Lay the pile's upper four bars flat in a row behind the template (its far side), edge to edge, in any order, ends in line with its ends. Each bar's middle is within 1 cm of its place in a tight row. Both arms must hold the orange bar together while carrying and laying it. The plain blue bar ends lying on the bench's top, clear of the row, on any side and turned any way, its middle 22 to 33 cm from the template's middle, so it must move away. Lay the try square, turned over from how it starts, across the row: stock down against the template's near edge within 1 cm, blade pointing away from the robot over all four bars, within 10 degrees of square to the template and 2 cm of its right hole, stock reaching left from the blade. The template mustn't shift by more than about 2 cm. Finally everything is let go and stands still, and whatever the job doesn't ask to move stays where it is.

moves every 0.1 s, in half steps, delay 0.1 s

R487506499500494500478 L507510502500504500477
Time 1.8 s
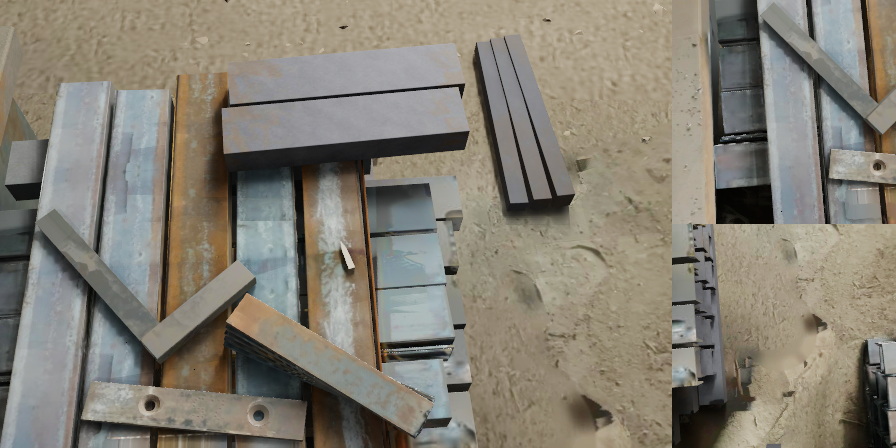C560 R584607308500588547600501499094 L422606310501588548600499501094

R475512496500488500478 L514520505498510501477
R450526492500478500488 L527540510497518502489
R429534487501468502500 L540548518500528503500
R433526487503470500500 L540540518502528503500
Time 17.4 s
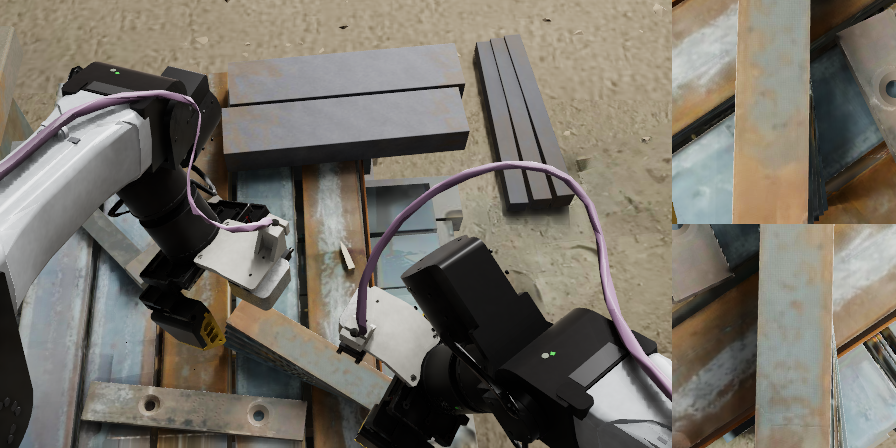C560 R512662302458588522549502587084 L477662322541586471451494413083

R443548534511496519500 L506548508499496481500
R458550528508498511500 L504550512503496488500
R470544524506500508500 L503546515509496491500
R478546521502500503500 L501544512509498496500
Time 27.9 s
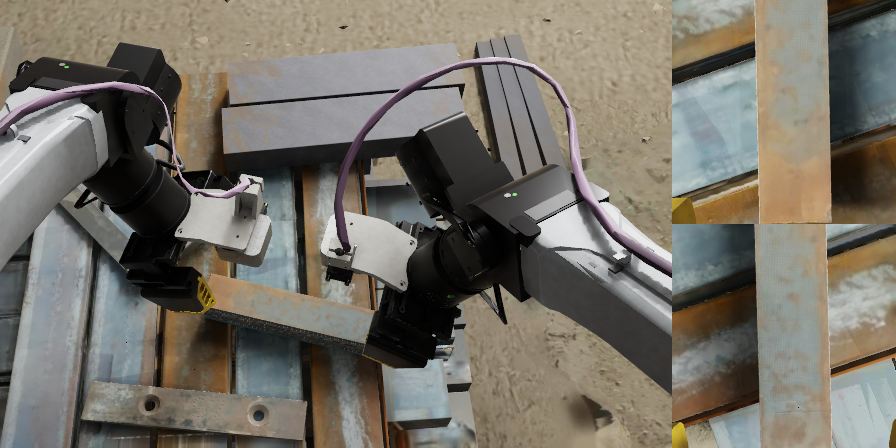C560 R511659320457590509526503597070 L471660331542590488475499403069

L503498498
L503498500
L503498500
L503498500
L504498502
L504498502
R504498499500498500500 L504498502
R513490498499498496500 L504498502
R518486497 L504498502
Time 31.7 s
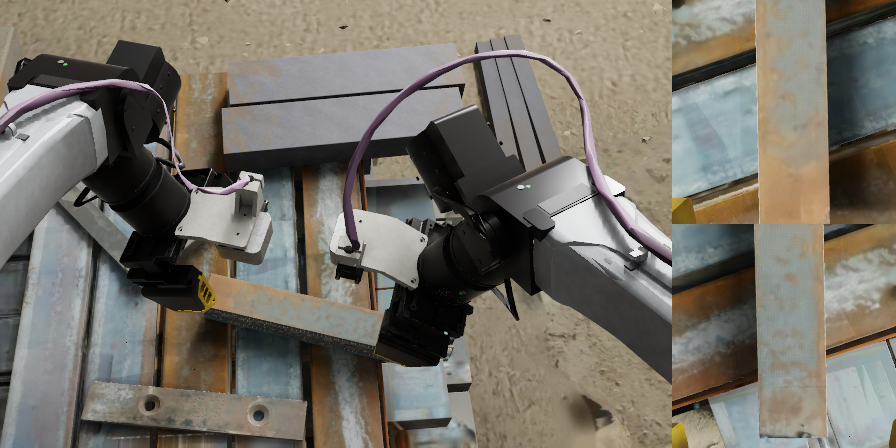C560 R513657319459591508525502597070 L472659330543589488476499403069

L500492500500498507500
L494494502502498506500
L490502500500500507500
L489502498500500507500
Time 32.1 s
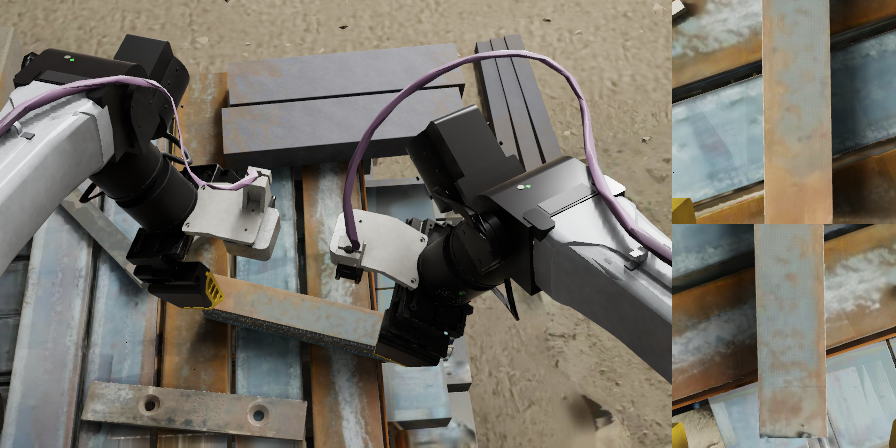C560 R513657319459591508525502597070 L473657331543589488476499403069

L487502499500500507500
L488502501502500506500
L488502501502500506500
L488502501502500506500
L490502503502500506500
L490502503502500506500
L490502503502500506500
L490502503502500506500
L488502501502500506500
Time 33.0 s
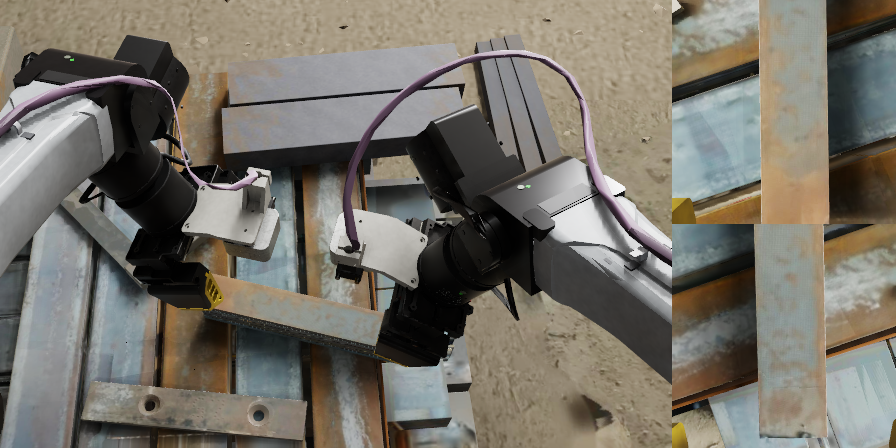C560 R513657319459591508525502597070 L473657330543590488476498403069

L491502501502500506500
L493502500
L493500500
L496500501
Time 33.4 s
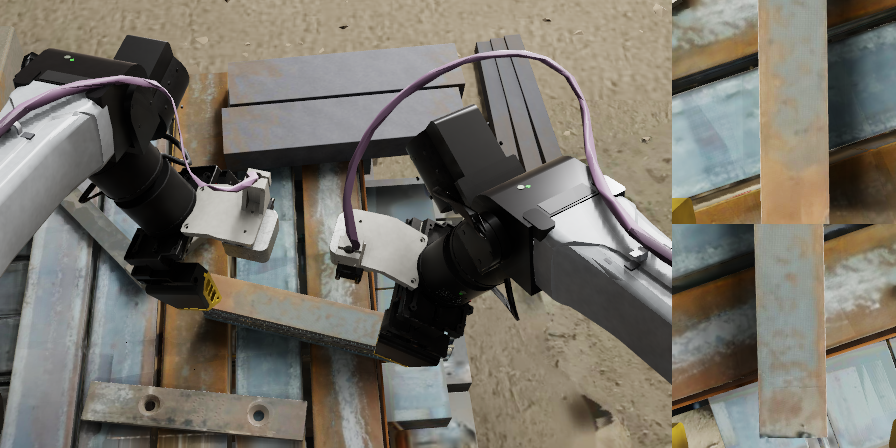C560 R513657319459591508525502597070 L473658330541590488476498403069

L496500501
L496500501
L496500501
L496500501
L496500501
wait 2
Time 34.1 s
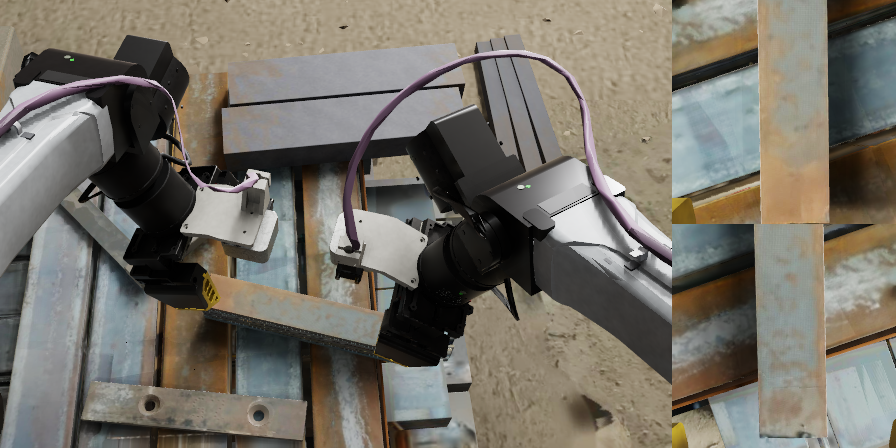C560 R513657319459591508525502597070 L472658331540591488476498403069

hold
R498514501502498503500 L506510498499500496500
R497526502502500506500 L512522496500500493500
R494546502502500506500 L515544494499500491500
R494560499499500506500 L520556493499500491500
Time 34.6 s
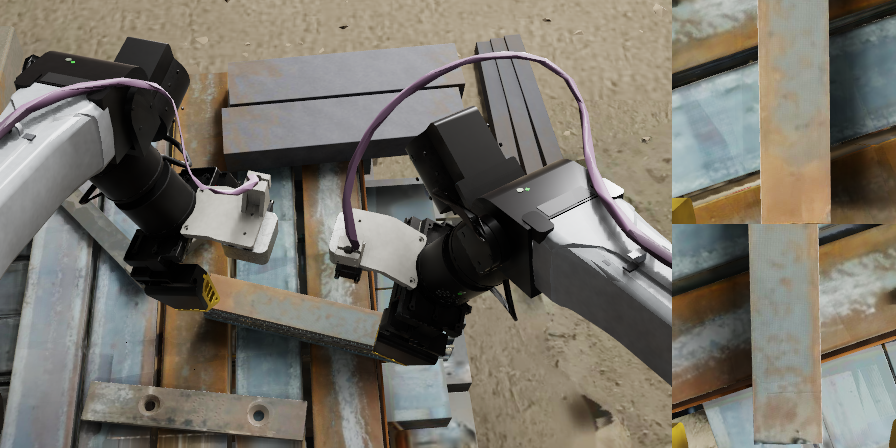C560 R513658320459591510525501597070 L472660330540591488476498403069

R493560500499500506500 L523552498500500490500
R491554501498500507500 L524542502501500492500
R493554500495500504500 L522540504500500493500
R495556496493500500500 L517540500499500496500
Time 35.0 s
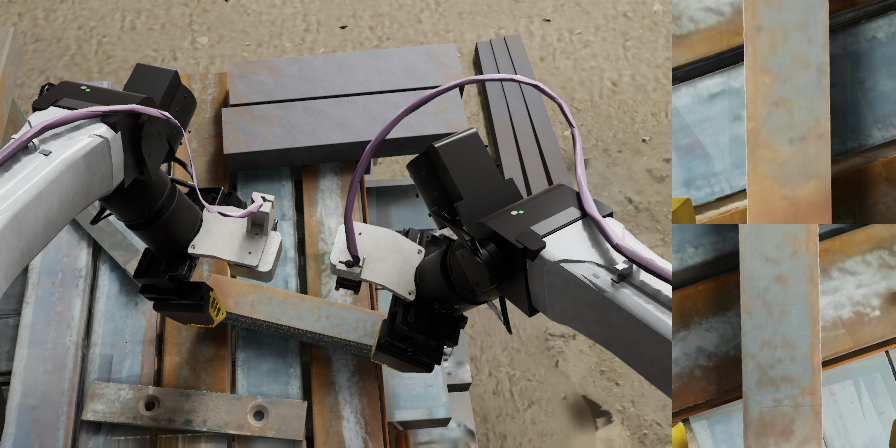C560 R512664321457589512525499597070 L473666330541591489476499403069

R497554492492500499500 L515540497
R499552491490500497500 L514536495499500498500
R500552490492500496500 L512534496
R502550489492500496500 L510532497497498500500
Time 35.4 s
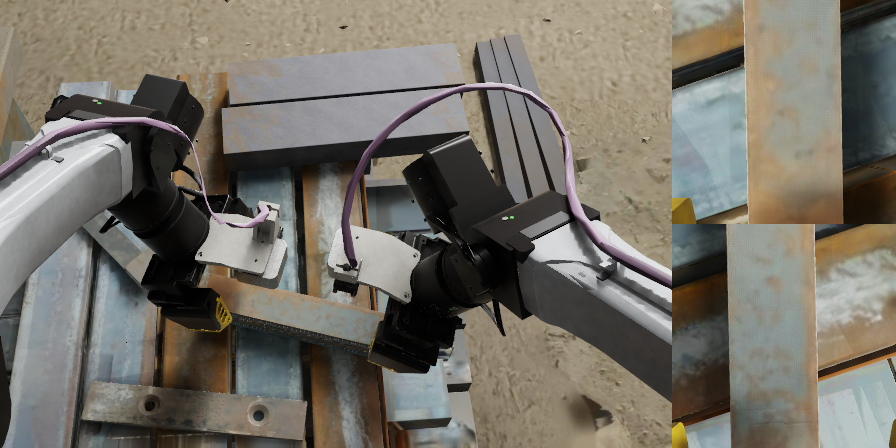C560 R512667322457589512525499597070 L474669330541591489476500403069

R505548489491500494500 L508532497497498502500
R505548489491500494500 L505534496
R505544489491500494500 L504530495
R505538489494500495500 L502526493
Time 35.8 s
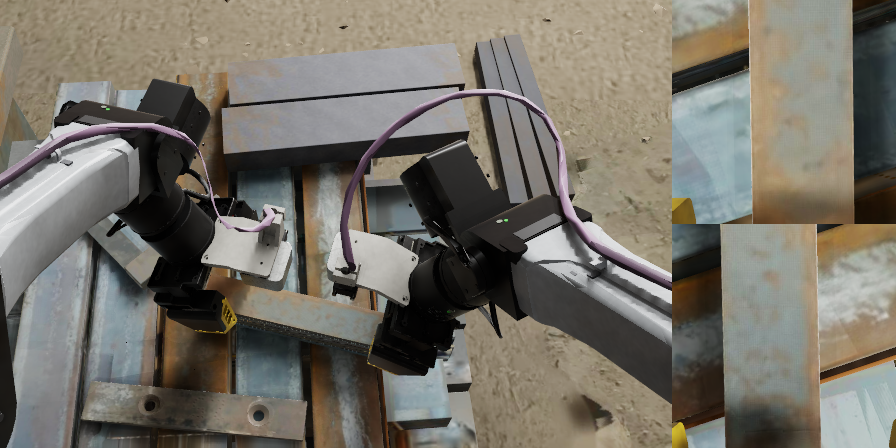C560 R512669322458590511525500597070 L475671330541591490476500403069

R503534488494500495500 L502522493
R503534488494500495500 L502520493
R503534488492500496500 L502520493
R502534486492500496500 L502520493
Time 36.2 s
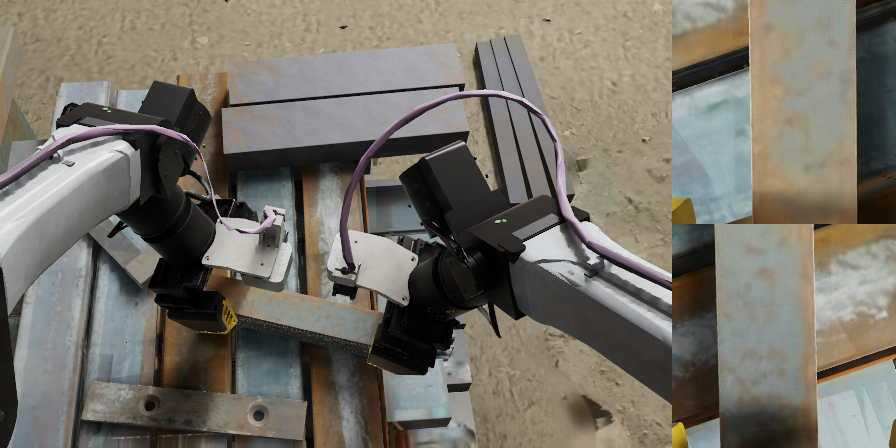C560 R512669322458590512525499597070 L475672330541591490476500403069

R502534486492500496500 L502520493
R502534486492500496500 L502520493
R502534486492500496500 L502520493
R502534486492500496500 L502518493
R502530486493500498500 L502512496
R503520490 L502504499
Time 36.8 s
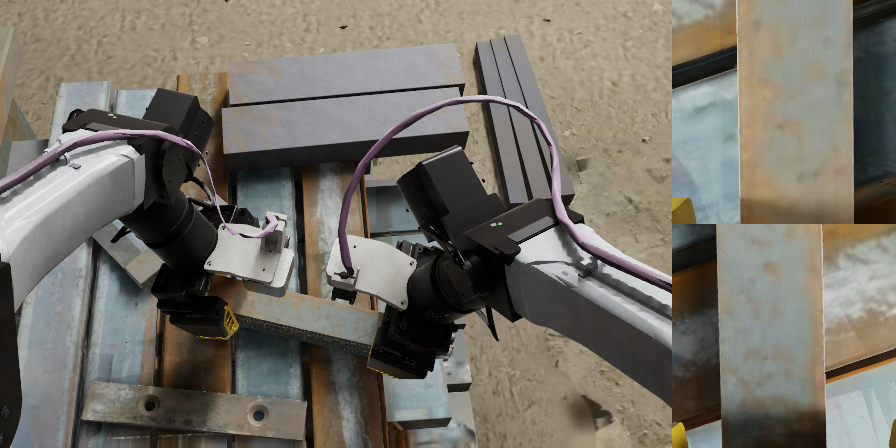C560 R512673321459591509525501597070 L475674329540591488476498403069

R500506497
hold
hold
hold
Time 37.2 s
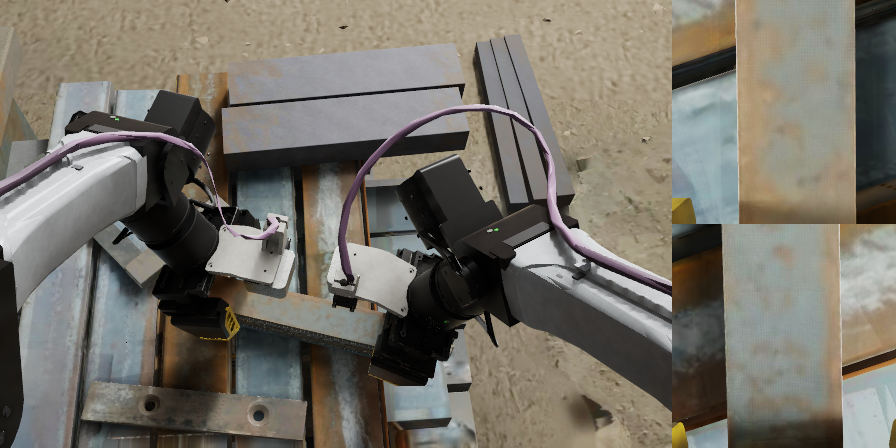C560 R513673320460591509525502597070 L475674329540591489476498403069

hold
R500502500500500500460 L500498500500500500460
R500502500500500500460 L500498500500500500460
R500490500500500500460 L500488500500500500460
R500478500500500500462 L500478500500500500461
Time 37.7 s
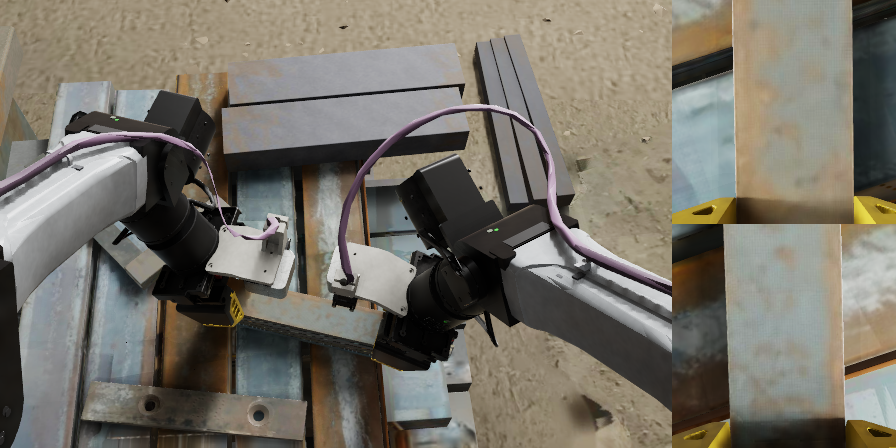C560 R512673320459591509525502597039 L475674329540591488477498403039

R493454498497500500462 L492460496500500500461
R485428493497498500462 L486440491498498501461
R461426487497494502490 L459438478496494501490
R437430482496492505490 L438438469497492502490
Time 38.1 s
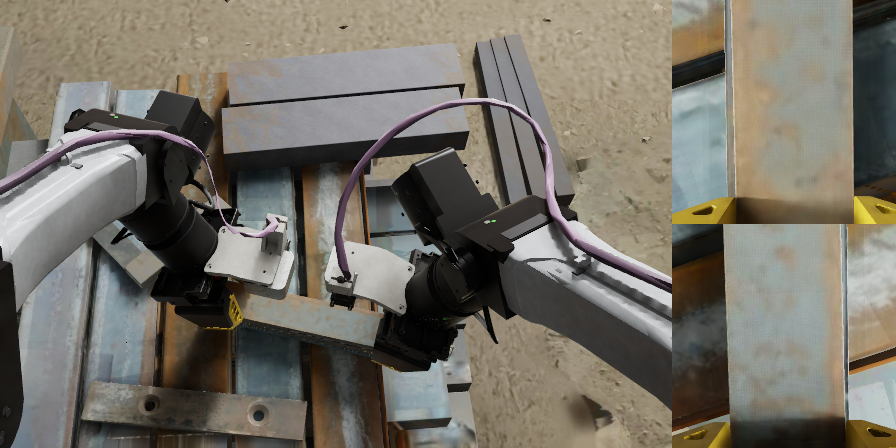C560 R512671319461592505525505597039 L475673328540590486477495403039

R435442483498492507490 L438446469498492501490
R429458477496490508490 L430462462496490501490
R427474474491488509490 L428478459492488503490
R418480468490486510490 L419484450490488503490
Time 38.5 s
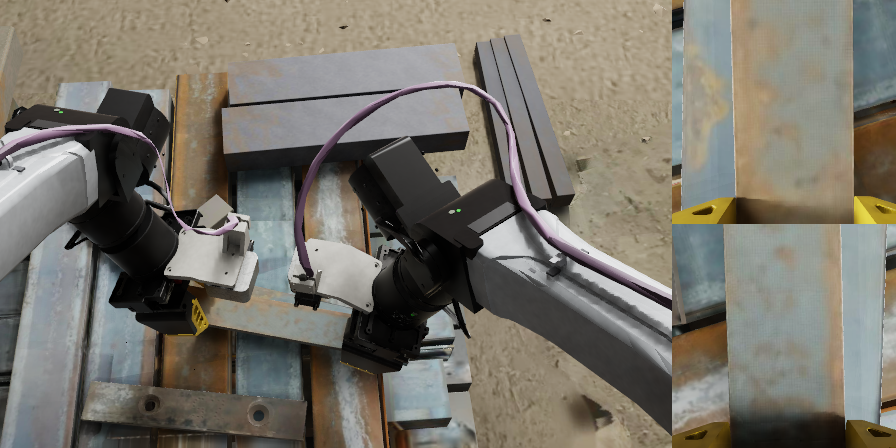C560 R502666315462592501521508598039 L464668322540590485481492402039

R412484468490486510490 L413486449490486503490
R412488468490486510490 L413486449491486504490
R430488475491488509490 L431486459492488503490
R447508482494492509490 L449502468494490502490
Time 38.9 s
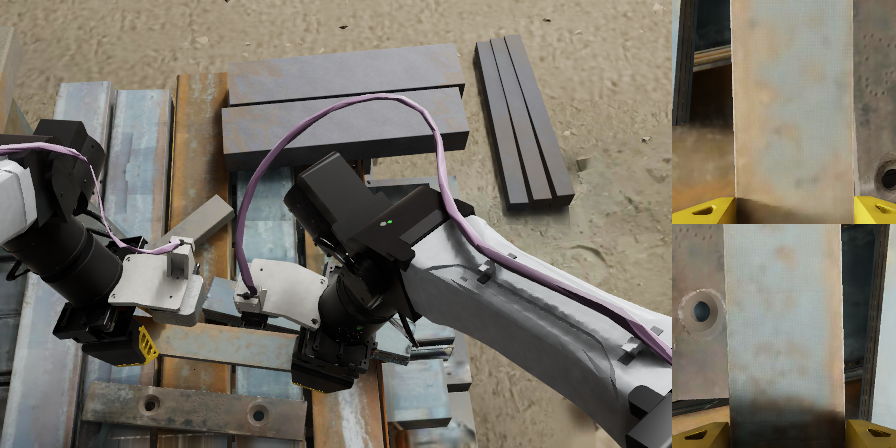C560 R491667311461592494515513598039 L453669316540590482486487402039

R462522485496494508490 L466516478496492501490
R472520493498494507490 L477512485500494500490
R480526503500496507490 L483516497
R486526508502498506490 L492516506
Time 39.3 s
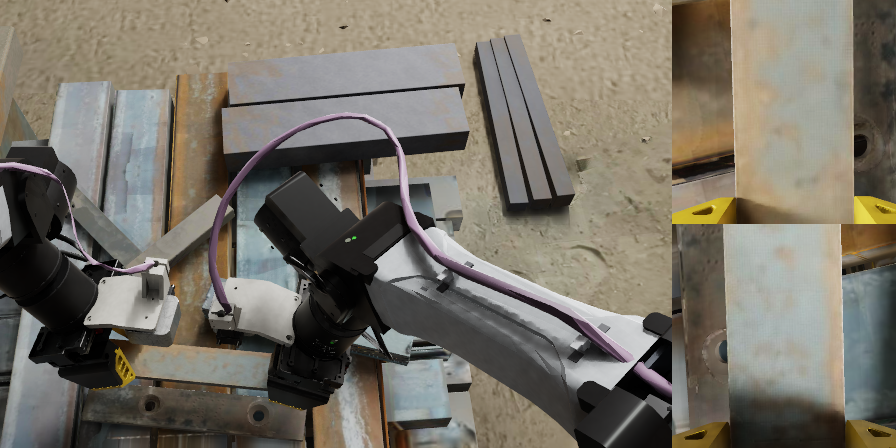C560 R487671308460591490512516598039 L448673312540590480489483402039

R491528509502498506490 L496516508
R494528509 L499518508
R495524511 L500516510
R497520510 L500512510
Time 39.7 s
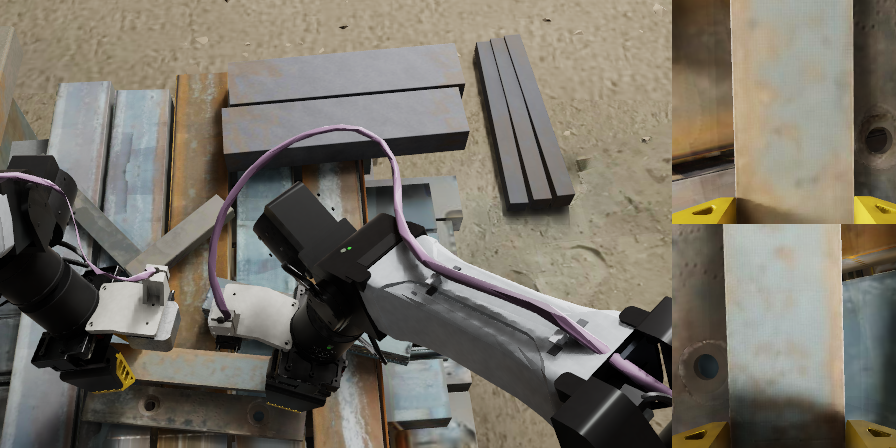C560 R486676309459591490512516598039 L448677313539590481490484402039

R496518508 L500510507
R496518505 L501510504
R495522504 L501514504
R495524504 L501516504
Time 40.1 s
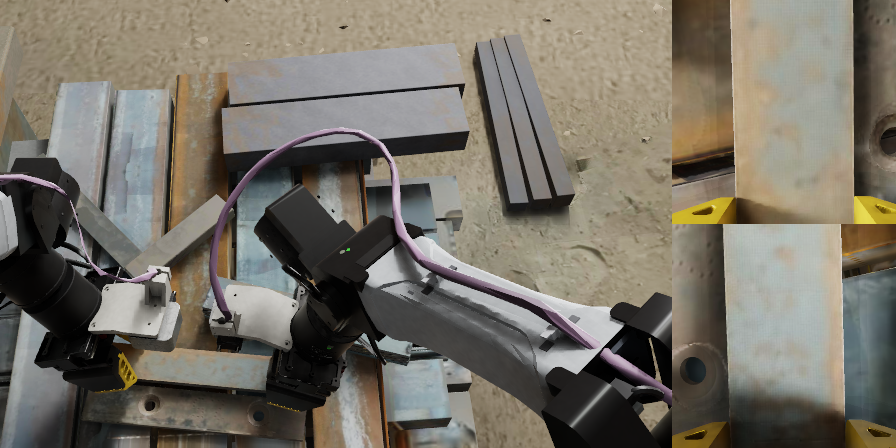C560 R486677309459591491512515598039 L448679313539590482490484402039

R495526504 L501518504
R495526504 L501514504
R495526504 L499512506
R495526504 L499508506
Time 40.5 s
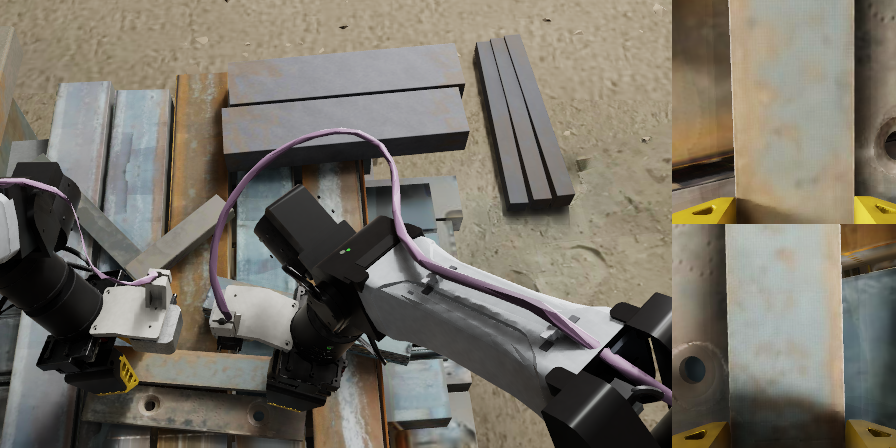C560 R486677309459591491511515598039 L448680313540590481490484402039

R495526504 L499508506
R495526504 L499508506
R495526504 L499508506
R495526504 L499508506
R495526504 L499508506
R495526504501500504490 L499506506
R495524504502500503490 L499506506504498499490
R495522504508500504490 L498504507510498497490
R496520505514500502490 L498500507515498497490
R496520505516500501490 L499498508519498496490
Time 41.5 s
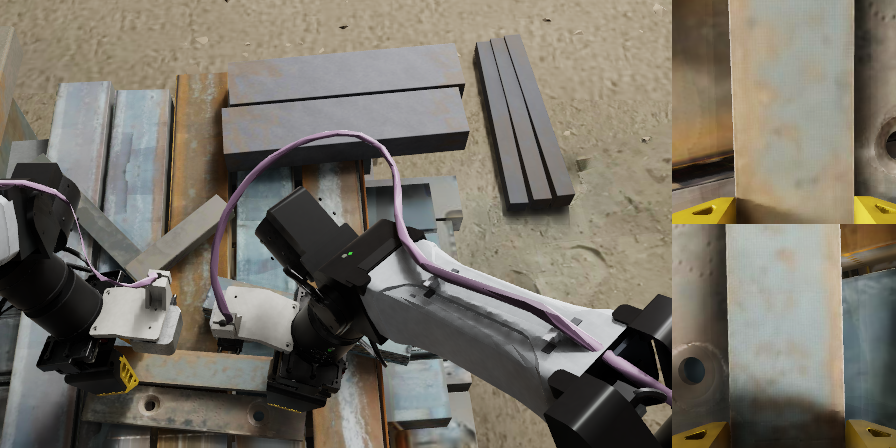C560 R486677309459591492511513598039 L448680313540590483490486402039

R498516507517500500490 L499496508519498496490
R498508507516500498490 L499496508516498495490
R499506506513500498490 L500496510514500495490
R500506507510502497490 L499498508511500495490
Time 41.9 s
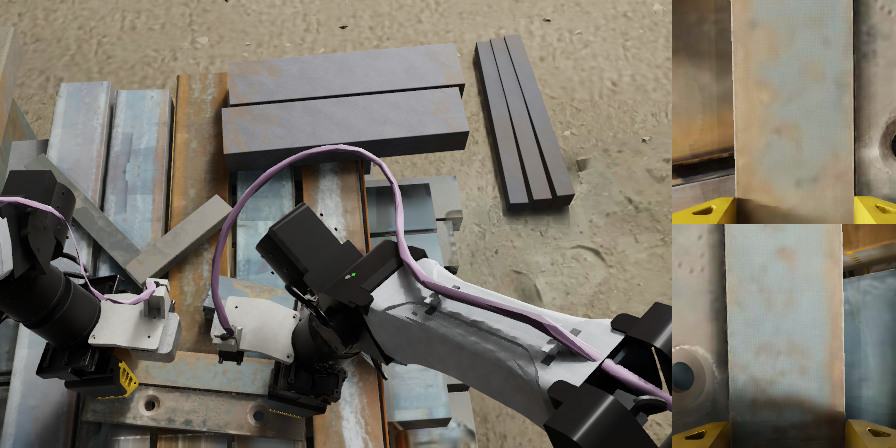C560 R486679309458591497511508599039 L447680313539591489490492401039

R500506507509502499490 L500500507509500496490
R499504506509500499490 L501500509508500494490
R499504506506500498490 L501500509508500494490
R499504506506500498490 L501500509506500495490
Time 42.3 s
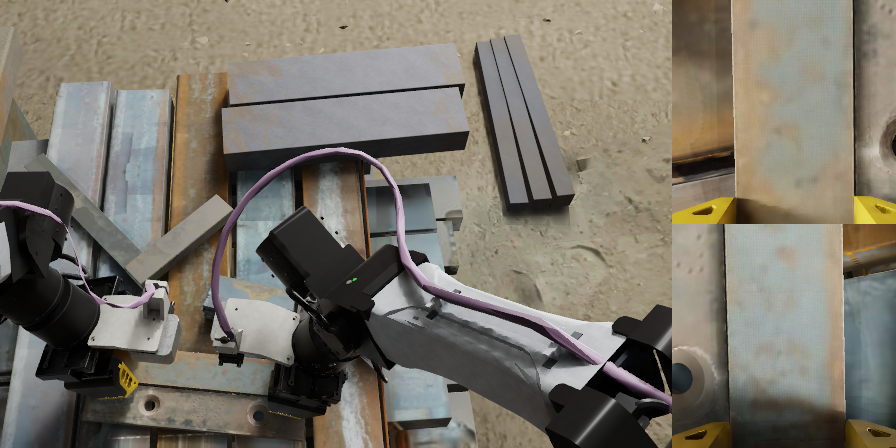C560 R486680309458591498511507599039 L447680313539591490491493401039

R499504506506500498490 L500500507506500495490
R499504506506500498490 L500500507506500495490
R499504506506500498490 L500500507506500495490
R499504506506500498490 L501500509506500495490
R499504506506500498490 L501500509506500495490
R499502506506500498514 L500498507506500495514
R501498504506500498508 L500496507506500495507
R500492503506500498506 L502488506506500495506
R505482504 L500482500
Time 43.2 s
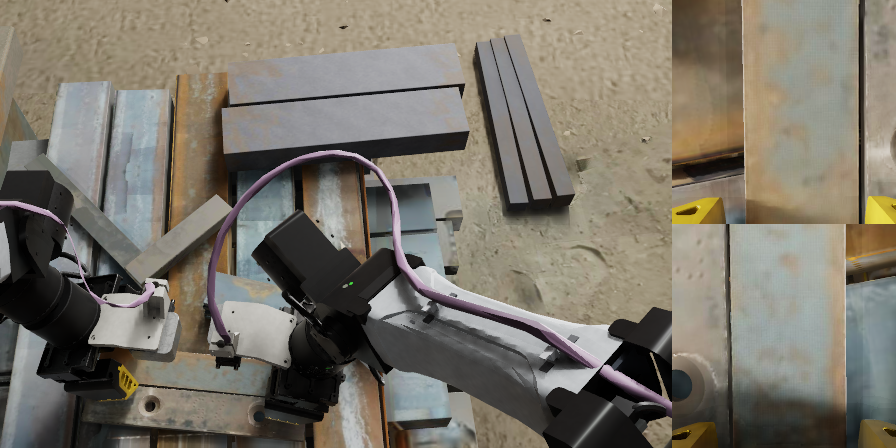C560 R485680309458591500510505599048 L448680313540591491491495401047

R506460501 L498458501505500496500
R505438496 L498432501505500496500
R508410497502506503500 L499402508505496496500
R503382500503510510500 L499380518506490498500
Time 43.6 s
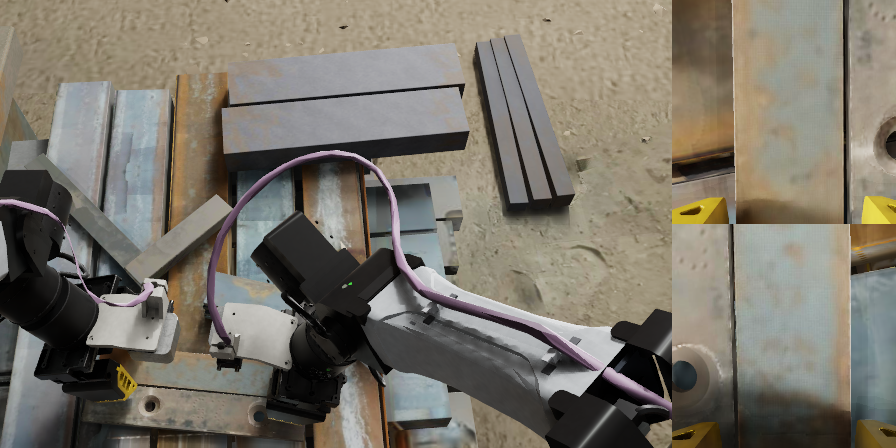C560 R486679308460592499511505599046 L448678313540591491491494401046

R504382509502520523540 L500396530506476498526
R509398513501526532540 L499420533500464500526
R515422514495532538529 L500446537497454500513
R519442516491534541509 L501458549497448500500
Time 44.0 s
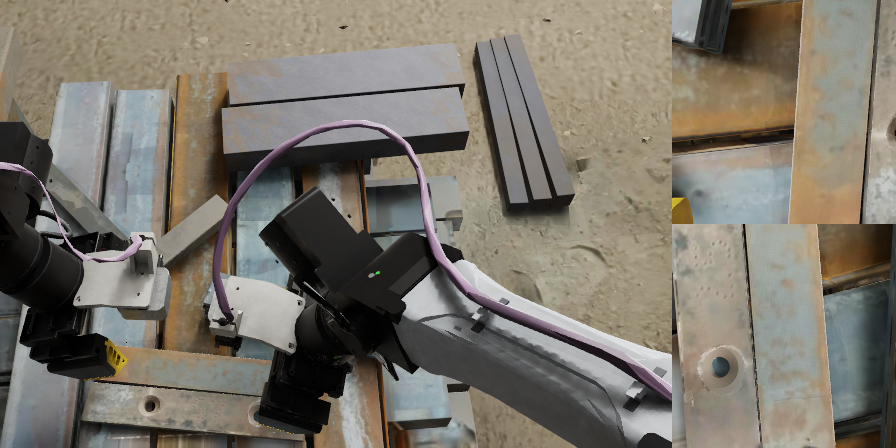C560 R487666308453588505519505598087 L447666319540592498501497400071

R511442522491534546505 L498464558500444503500
R503432525493532552500 L498466568502442503500
R497422530496530555500 L497470574504442505500
R496416532497530557500 L497474577504442505500
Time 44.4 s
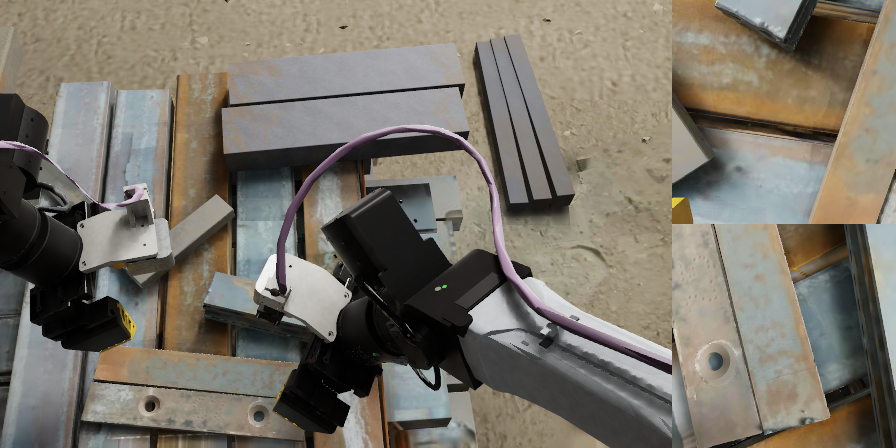C560 R492663310441580510536515592094 L448662325538592506527495404071

R495416534496528560500 L494476576504440505500
R495416534496524560500 L494476576504440505500
R495414534495522561500 L494478576505442506500
R494408536495520561500 L494480576506444508500
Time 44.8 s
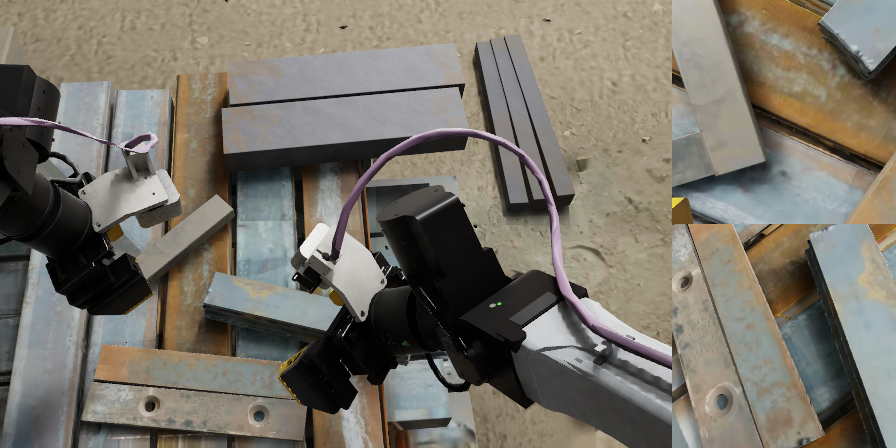C560 R494657315425564518547531583094 L448660335531594515555495417071

R494404536496516562500 L494498564501454512500
R494402536496514562500 L492516553496462515500
R495400538497510564500 L490524537496476515500
R495398538497508564500 L489524525496484515500
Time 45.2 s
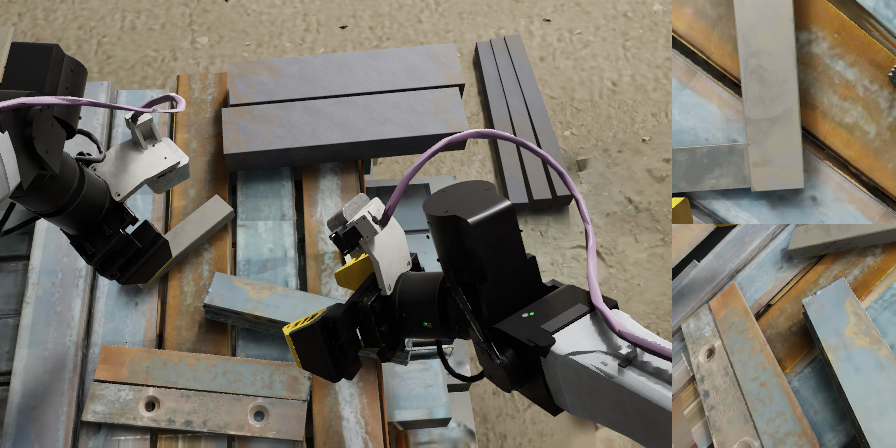C560 R494652319415548523547546575094 L448663341523596516569495427071

R494398539496504562500 L490506520503492510500
R493408538497500557500 L493492520508494507500
R494428529497498547500 L494484522508496504500
R496438522498496538500 L496482522510498503500
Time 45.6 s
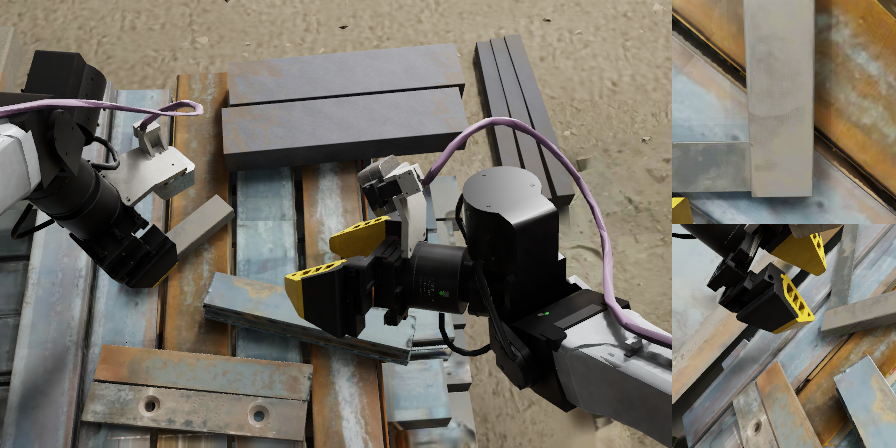C560 R494642325407525526537561570094 L447667341518598513572496431071

R497442520502494533500 L498482521508500501500
R500446520503494528500 L498482521508500501500
R501450519503494525500 L498482521508500501500
R501448519505496524500 L498484521508500501500
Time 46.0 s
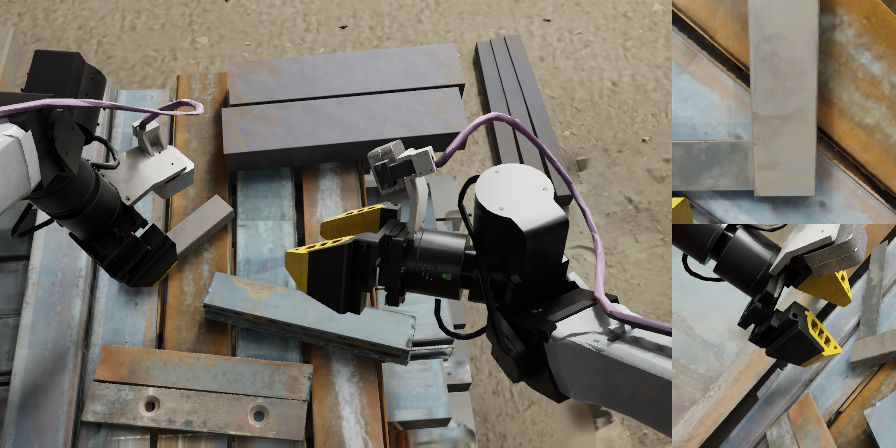C560 R493639328404514525527569567094 L447667341518598513572496431071

R502448516509496519500 L497484520508500501500
R501448519510496517500 L497484520508500501500
R503448520510496517500 L497484520508500501500
R503452520509498516500 L497484520508500501500
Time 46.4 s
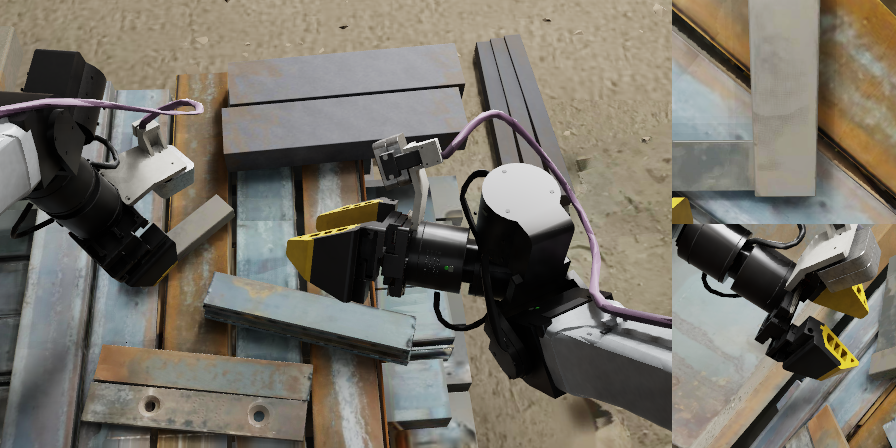C560 R493636329403507523521573565094 L447667341518598513572496431071

R503460518509498513500 L497484520508500501500
R504464512510498510500 L499486518508500501500
R504466512512500506500 L498490514
R505468511512500506500 L499494508
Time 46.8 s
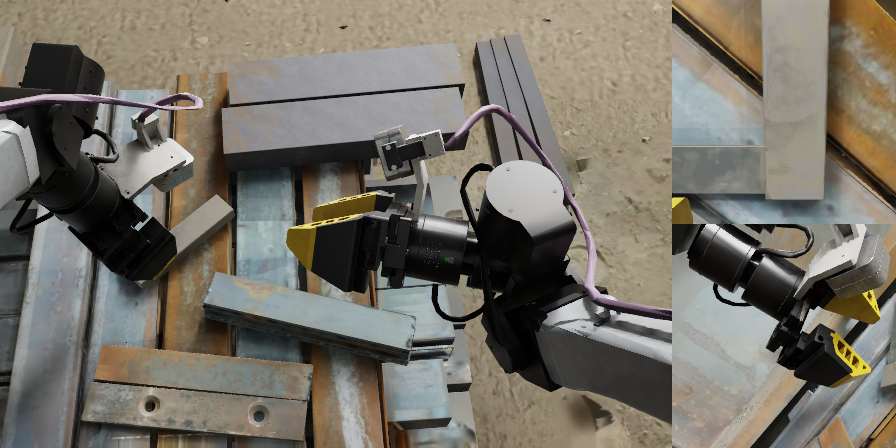C560 R493634330403504523518574565094 L447666343517597515572498431071

R505470511511500505500 L499494506
R505470511511500505500 L499494506
R505472511511500505500 L499494506
R505470511511500505500 L499496506
R505470511511500505500 L499496506
R505470511511500505500 L500496503
R505472511511500505500 L500496503
R505472511512500503500 L500496503
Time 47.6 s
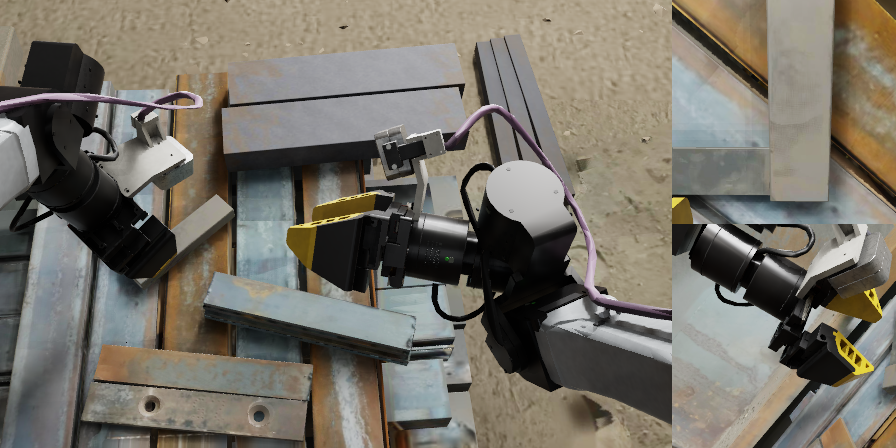C560 R493634330403503523518574565094 L447665343517597516572499431071

R504474509511500505500 L500496503
R503478508510500503500 L500496503
R502478506510500503500 L500496503
R502480506510500503500 L500496503
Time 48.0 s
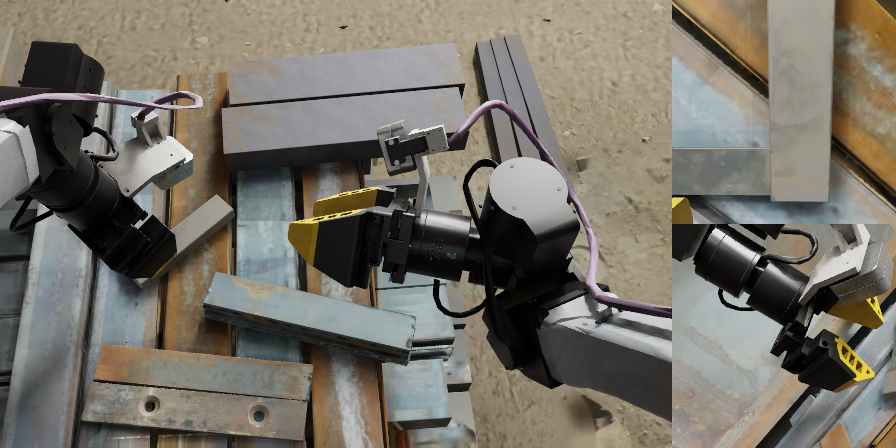C560 R493633330403503523517574565094 L447665343517597516572499431071

R502480506510500503500 L500496503
R503480508510500503500
R502480506508500501500
R502480506508500501500
R502480506508500501500
R502482506508500501500
R502482506507500502500
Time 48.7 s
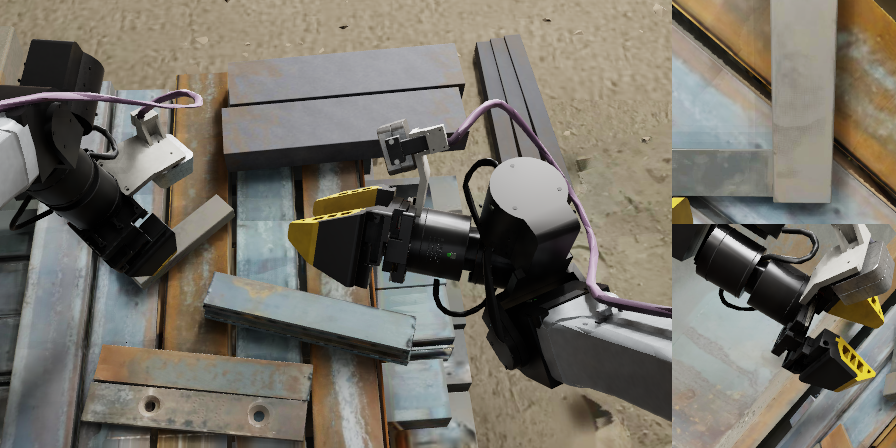C560 R493633331403502523517573566094 L447665344517597517572499431071

R504484505507500502500
R504486505507500502500
R504486505507500502500
R502488503507500502500 L507508502
R502488503506500501500 L512516506503502498500
R502488503506500501500 L521540512
